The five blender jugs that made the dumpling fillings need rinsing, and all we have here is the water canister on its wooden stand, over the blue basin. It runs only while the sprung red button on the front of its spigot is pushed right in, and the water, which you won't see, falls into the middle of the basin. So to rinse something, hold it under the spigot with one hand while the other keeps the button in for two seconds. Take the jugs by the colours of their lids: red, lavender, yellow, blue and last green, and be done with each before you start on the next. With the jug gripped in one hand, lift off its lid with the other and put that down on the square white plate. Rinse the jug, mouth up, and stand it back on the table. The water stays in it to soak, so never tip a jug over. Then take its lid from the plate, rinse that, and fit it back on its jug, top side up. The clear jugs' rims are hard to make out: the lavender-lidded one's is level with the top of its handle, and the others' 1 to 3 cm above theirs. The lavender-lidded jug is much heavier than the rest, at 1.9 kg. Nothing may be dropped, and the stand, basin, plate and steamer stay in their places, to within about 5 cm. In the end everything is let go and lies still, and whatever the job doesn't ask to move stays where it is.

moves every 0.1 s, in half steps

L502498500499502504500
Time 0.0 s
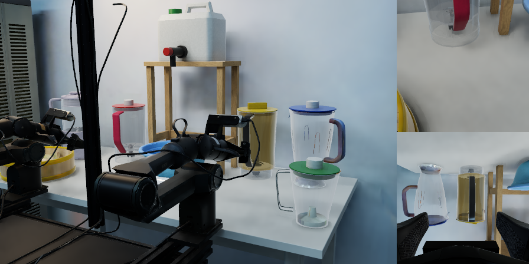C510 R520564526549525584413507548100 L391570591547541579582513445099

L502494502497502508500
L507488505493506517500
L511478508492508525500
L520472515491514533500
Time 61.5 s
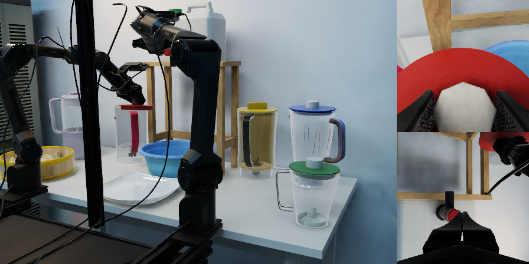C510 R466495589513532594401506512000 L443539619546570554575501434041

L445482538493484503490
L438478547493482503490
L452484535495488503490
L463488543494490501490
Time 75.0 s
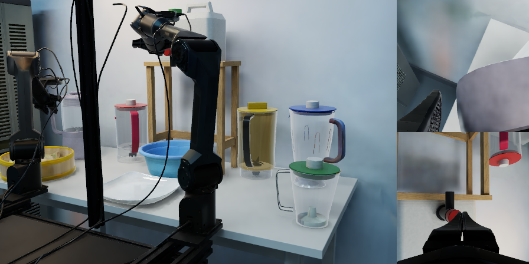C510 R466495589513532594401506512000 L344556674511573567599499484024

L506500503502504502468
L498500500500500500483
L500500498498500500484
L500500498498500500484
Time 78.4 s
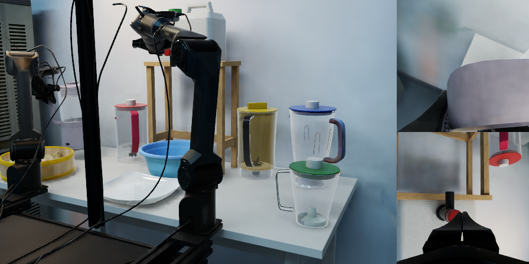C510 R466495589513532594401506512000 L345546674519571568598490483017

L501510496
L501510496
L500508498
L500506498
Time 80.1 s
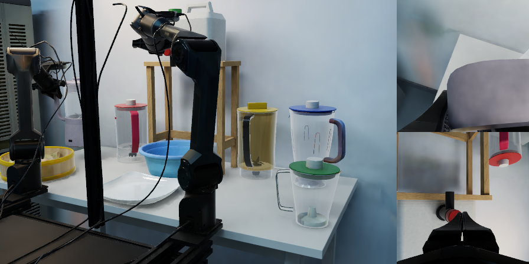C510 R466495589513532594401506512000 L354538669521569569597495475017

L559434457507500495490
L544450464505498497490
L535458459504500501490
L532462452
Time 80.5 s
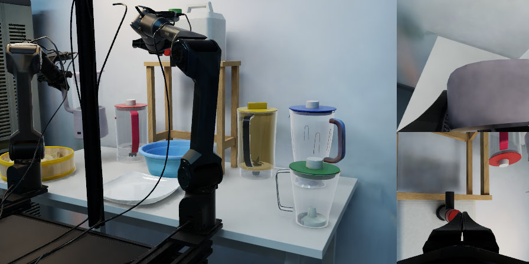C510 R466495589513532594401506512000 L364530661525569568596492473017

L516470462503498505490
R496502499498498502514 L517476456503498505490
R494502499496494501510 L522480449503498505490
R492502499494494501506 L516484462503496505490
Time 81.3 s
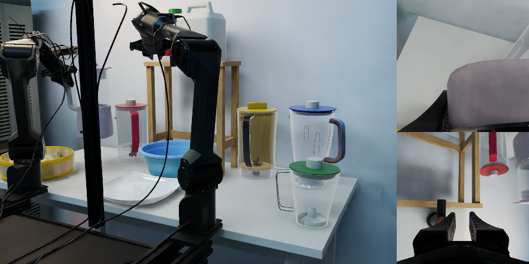C510 R462499587504540591400507502023 L375526640526571565595493470017

R468504495488470496511 L528500464506492501490
R470502495490474496506 L518500476508492501490
R466506495490470496511 L522504477510494502490
R464508494488466496511 L524506475512494502490
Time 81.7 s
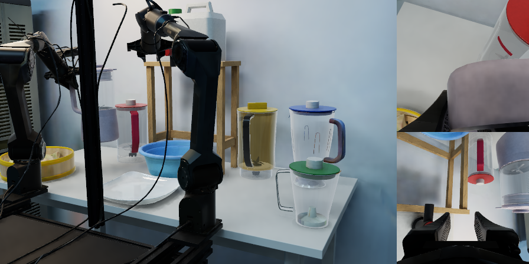C510 R458501585492547588401509486038 L383528629527573563595491469017

R468508497490470496506 L516502488514494502490
R464508498492468497511 L520506487514496502490
R462512498490466496511 L525508486514498502490
R468510499492470497506 L517502497516496502490
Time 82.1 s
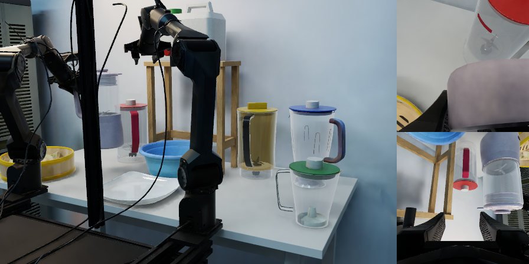C510 R452503583478552582406510468051 L389532619529573561594491466017

R464512496494468499511 L521506495516500502490
R464514494492464497511 L526508492518502503490
R470512495494470497506 L518500503520502501490
R466514495494466499511 L520502499518504501490
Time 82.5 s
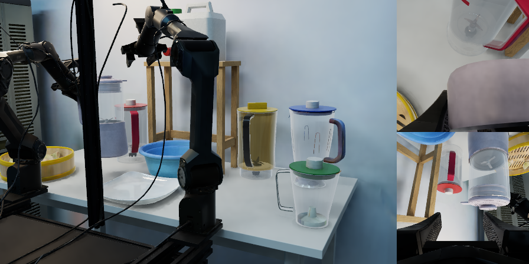C510 R447505582464556575413509452064 L395537610533575558591490460017

R463514492496462499511 L527504494520508501490
R470510495498468500506 L521494509522504501490
R467510493498464500500 L525494506520508499490
R465510492500462502500 L528492504522510499490
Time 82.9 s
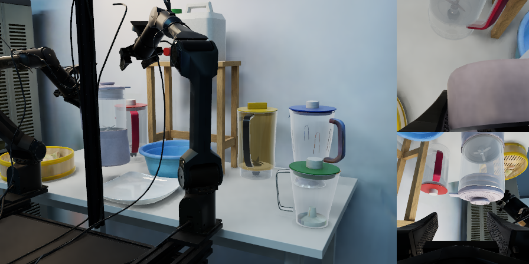C510 R442507580451557566424509436072 L399542601538575554588490453017

R471508493500468502500 L522484518524506500490
R469508493501468504500 L525482518525506498490
R469508493501466504500 L527480522525508498490
R473508494501468504500 L526476526527506496490
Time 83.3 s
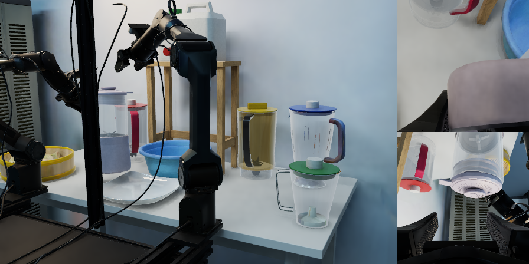C510 R437509578440556557436508424072 L403545595541576550584490446017

R473508494501468506500 L526472530527506496490
R473504494503470509500 L525470534527504494490
R475502494503472509500 L524466538527504494490
R481500495503478507500 L523464544528502492490
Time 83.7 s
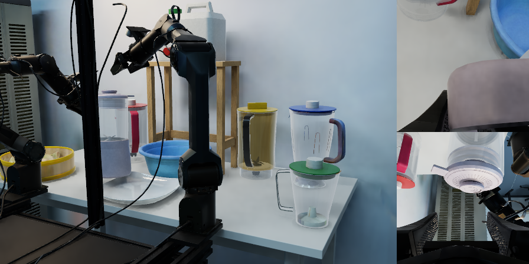C510 R434510577430554547448507415072 L405547591544577547581490442017

R485500496501480506500 L523462546530500492490
R485500496503480507500 L525462544530502492490
R483500495503480509500 L526462543528502492490
R485498496503482509500 L525462544528502492490
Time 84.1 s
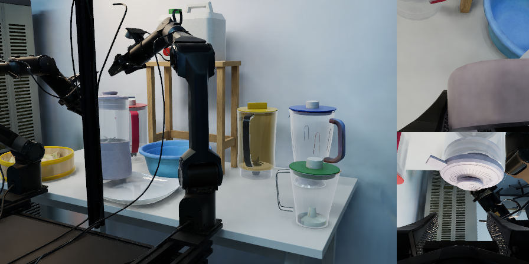C510 R431511576424551541456507410072 L406548590545577545579490439017

R488500496501484508500 L523462546528500492490
R492500499501490506500 L523460548528498492490
R496498499499494504500 L520458552530498492490
L518458553530496492490
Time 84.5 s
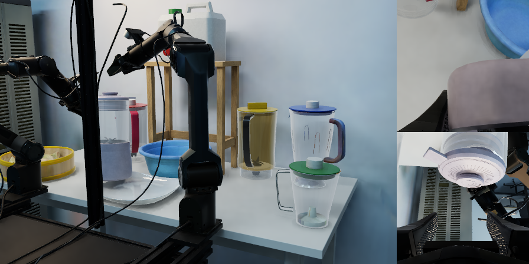C510 R430511575422549538460507409072 L407548589546577545578489438017

L518458555530498492490
L520458556530498492490
L520458556530498492490
R498496500 L518458551528496492490
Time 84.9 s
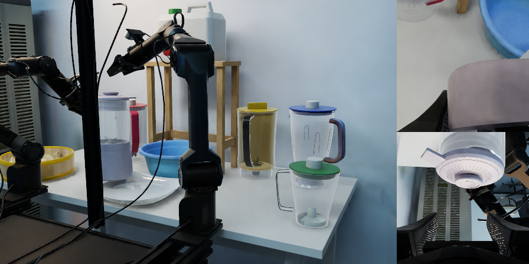C510 R430511575421549537461506408072 L407548590546576546578491438017

L517460547526496492490
L514462537522498491490
L512468526518500491490
L512472516512500490490
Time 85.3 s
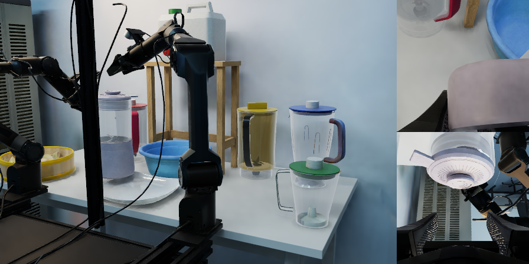C510 R430511575421549537461506408072 L408546595545573552578496437017

L511476510507500491490
L509482506506498491490
L508486503503498492490
L504490501
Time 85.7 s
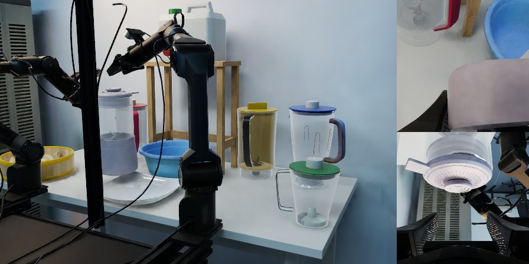C510 R430511575421549537461506408072 L409544596547570554578495438017

L500494500
hold
hold
hold
R498506502502500500500
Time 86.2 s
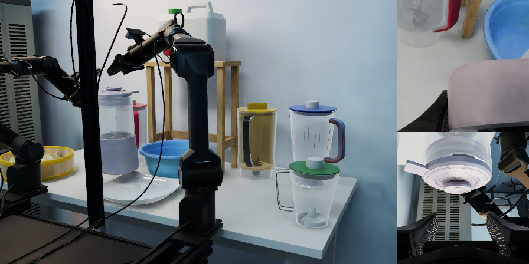C510 R430511575421549537461506408072 L409544596547570554578494438017

R498512502
R493524505506500501500
R491532509508502501500
R488538510512502502500
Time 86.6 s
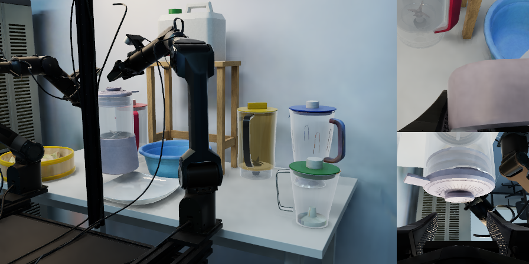C510 R430516576421549537462507408072 L409544596547569554578495438017

R484540510514502502500
R483532507514502502500
R483526507512502502500
R485514506508502501500
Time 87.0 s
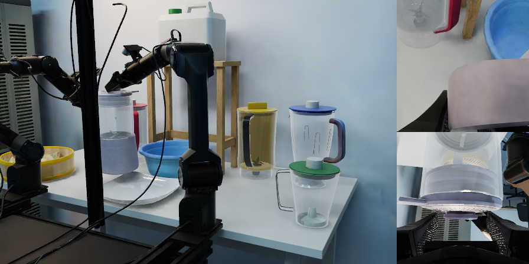C510 R427523578421546539462512408072 L409544596547569554578495438017

R487506504506502501500
R491502503504502503495
R494502501502502502495
R496502499
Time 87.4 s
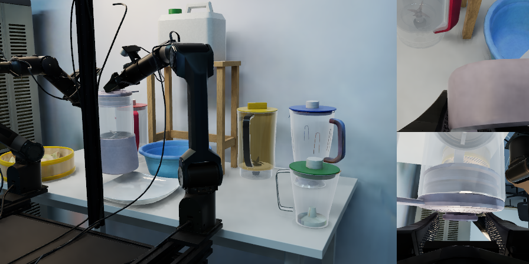C510 R426523578420545540462513409068 L409544596547569554578495438017

hold
hold
hold
R498500500500502500493
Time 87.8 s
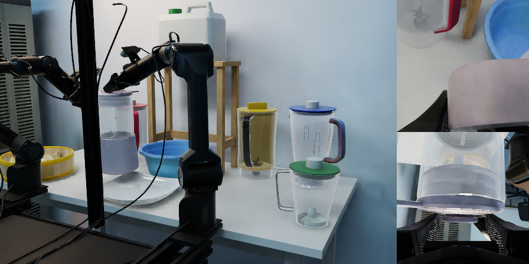C510 R426524578420545540461513409066 L409544596547569554578495438017

R500498500500502500493
hold
hold
hold
hold
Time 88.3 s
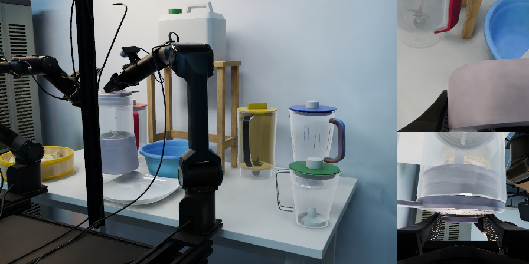C510 R425524579420545541461513409061 L409544596547569554578495438017

R500498498500500500460
R500498498500500498460
R499500496500498498460
R499500496500498500460
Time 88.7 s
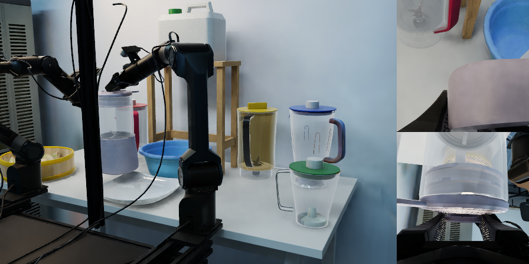C510 R426524579421545542460513409049 L409544596548569554578495438017

R499500496500498500460
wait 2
R499488496
R499476494
R499456494
R499436496
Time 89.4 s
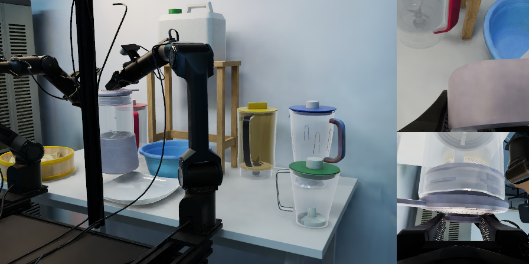C510 R426521578421547540461514409050 L409543596548569554578494438017

R499426496
R497426493 L500506502
R509450493496506501490 L500506500
R520470491490510500490 L500506500
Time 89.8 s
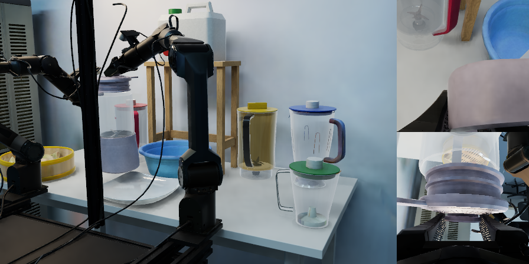C510 R426512576421547540461512409050 L409543596548568555578494438017

R530480489490516500490 L500506500
R537474486492520501490 L500506500
R541468482496522501490 L500506500
R543470483498524502490 L500504500
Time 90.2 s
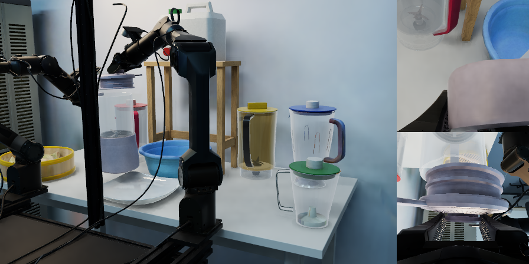C510 R430509572425550543454507412050 L409543596548568555578494438017

R549472483500528502490 L500504500
R555472486501534504490 L500504500
R567472486503544507490
R579472486507550507490
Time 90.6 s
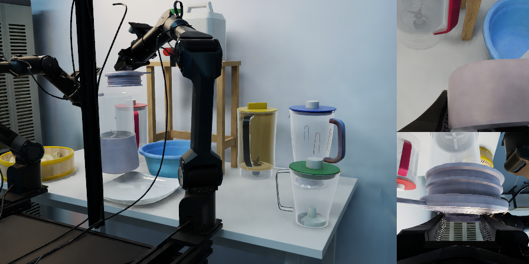C510 R439508567434552554440505420050 L409543596548569555578494438017

R587484485509554507490
R590496484509556507490
R561496495509540506490
R551512500509534506490
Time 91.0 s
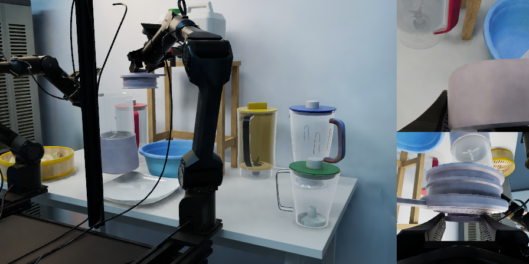C510 R450509563448552568422505437050 L409543596548569555578494438017

R547530497510530504490
R549540496510532504490
R541550498510528504490
R530554503510522504490
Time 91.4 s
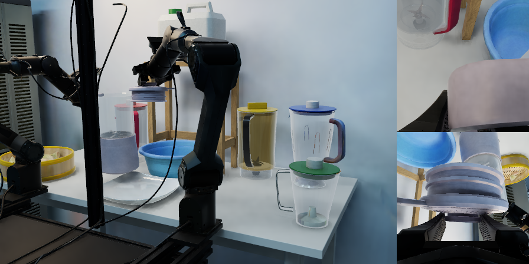C510 R458521561461553575413505451050 L409543596548569555578494438017

R523558506512518504490
R515534508512514504490
R507534509514508504490
R499540508514504504490
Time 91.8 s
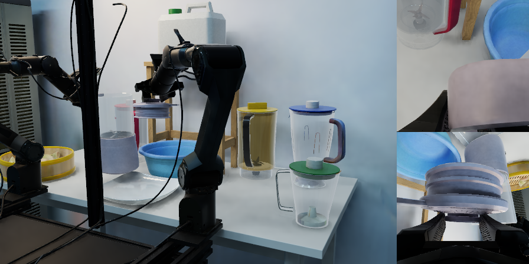C510 R460531560466554577410505457049 L409543596548569555578495438017

R495554507514502504490
R495536507512502504490
R491536507512500504490
R485540506514496504490
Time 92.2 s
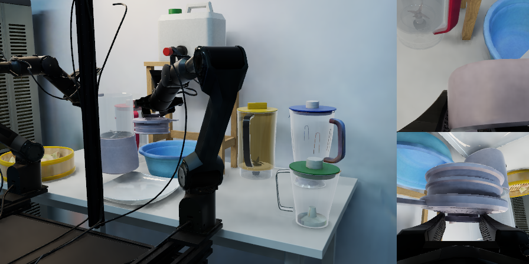C510 R459544558466553578410505457049 L409543596548569555578495438017

R483556505512496504490
R485542508512496504490
R483546505510494504490
R479550503510492504490
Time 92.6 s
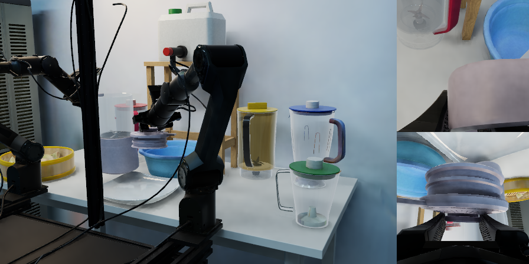C510 R457555556463552577411505454049 L409543596548569555578495438017

R476562500510492504490
R481546503508494503490
R477544503508492503490
R474550500508490503490
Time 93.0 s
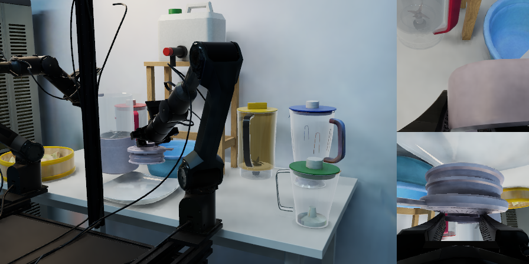C510 R455566554461552576413505451049 L409543596548569555578495438017

R468562497508490503490
R476540500508492503490
R474532508510494504490
R472532514510494504490
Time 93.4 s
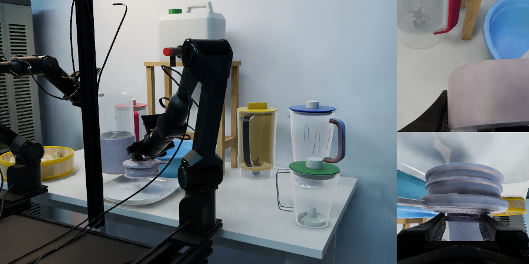C510 R451576552457553573415505447049 L409543596548569555578495438017

R475524514510494504490
R477520517510496504490
R479518517509498506490
R483512516510498504490
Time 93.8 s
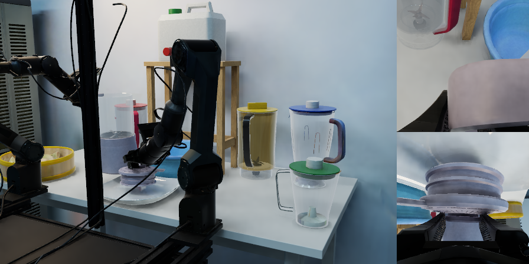C510 R448581553455552573417505445049 L409543596548569555578495438017

R490512513510500504490
R496512512508500503490
R498514510508500503490
R498512510508500503490
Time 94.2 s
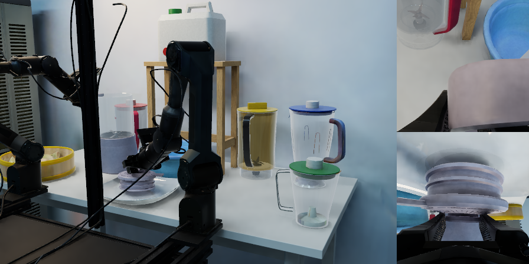C510 R447585553455551573417505445049 L409543596548569555578495438017

R496506510508500503490
R496504510508500503490
R496506510508500503490
R496508510506500503490
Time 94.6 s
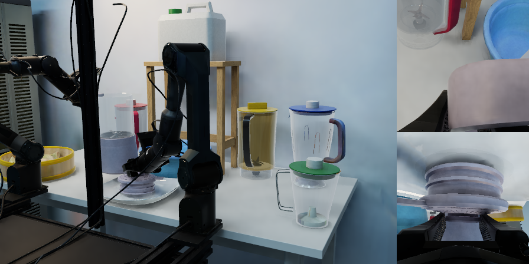C510 R447587554455551573417505445049 L409543596548569555578495438017

R499504508506500503490
R499500508506500503490
R499500506
R499498504
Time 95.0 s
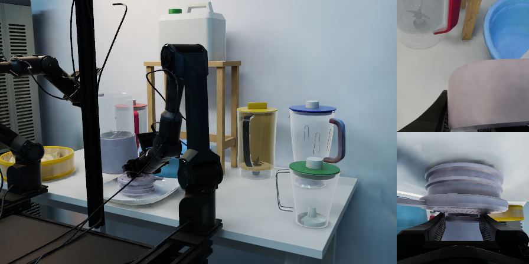C510 R447588554454550574417505445049 L409543596548569555578495438017

R499498504
R499498504
R499500504
hold
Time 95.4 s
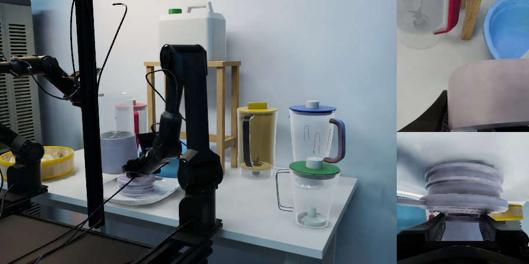C510 R446588554454549574417505444049 L409543596548569555578495438017

hold
hold
hold
L498498500498500500490
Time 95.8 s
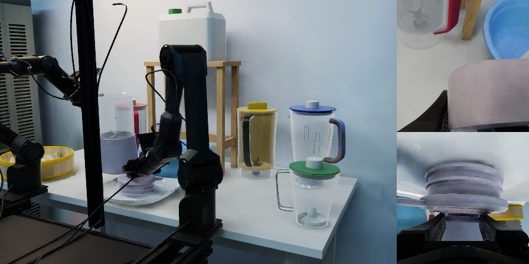C510 R446588555454548574417505445049 L409543596548569554578495438017

L496498499496498499490
L492492497494496501490
L491486494490492500490
L485476492488490502490
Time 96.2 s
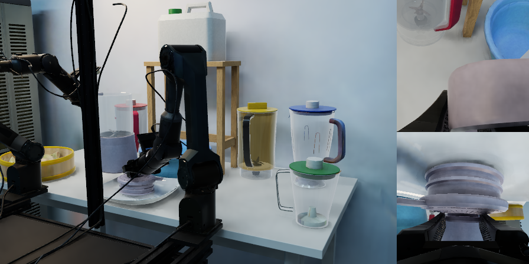C510 R446588555454548574417505445049 L408542595546571553580493440017

L479470491488488502490
L484454483491494503490
L489444478493500505490
R500500500500502500526 L513438482495512503490
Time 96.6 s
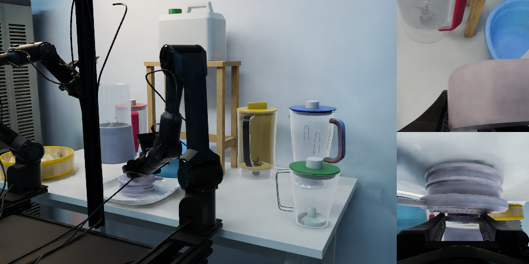C510 R446588555454548574417505445051 L407534593544573552581492442017

R500500500500500498526 L538440488496520501490
R500500500500500498521 L537460494496518501490
L552472502496520501490
L564478508496522501490
